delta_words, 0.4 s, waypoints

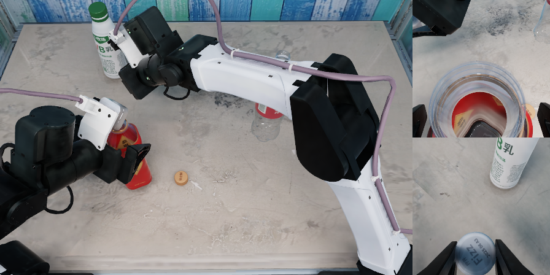R -160 554 522, -56 67 49, 66 0 75, 29. L -151 541 358, 47 51 72, 84 0 -55, 90. Camera 700, 0 83 55, 100 0 0

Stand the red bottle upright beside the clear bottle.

R right 154 up 94 near 56 tipnear 1 cw 13 tipright 1 close 13 L up 2 tipaway 1 open 1
